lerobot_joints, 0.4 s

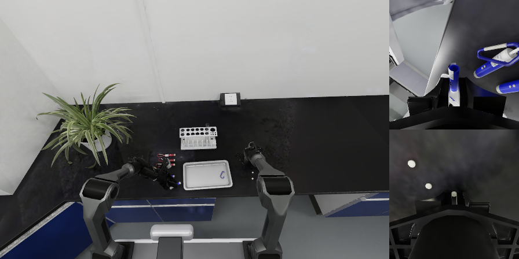R joints 0 117 -73 -15 40 48, 414 -338 15, 21 -17 -96, 62 78 0, 7. L joints -12 116 -62 -59 59 86, 301 71 42, -14 -72 -68, 80 32 -51, 12. Camera -56 -58 921, 63 2 -77, 0 -100 -3
{"right_j1.pos": -0.1, "right_j2.pos": 117.2, "right_j3.pos": -72.6, "right_j4.pos": -14.6, "right_j5.pos": 40.1, "right_j6.pos": 47.8, "right_grip.pos": 9, "left_j1.pos": -11.6, "left_j2.pos": 116.5, "left_j3.pos": -61.8, "left_j4.pos": -59.3, "left_j5.pos": 59.1, "left_j6.pos": 86.1, "left_grip.pos": 14}

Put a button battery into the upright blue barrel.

{"right_j1.pos": 4.0, "right_j2.pos": 111.8, "right_j3.pos": -73.1, "right_j4.pos": -12.2, "right_j5.pos": 42.4, "right_j6.pos": 46.0, "right_grip.pos": 5, "left_j1.pos": -10.6, "left_j2.pos": 117.2, "left_j3.pos": -61.5, "left_j4.pos": -60.7, "left_j5.pos": 62.4, "left_j6.pos": 43.6, "left_grip.pos": 0}
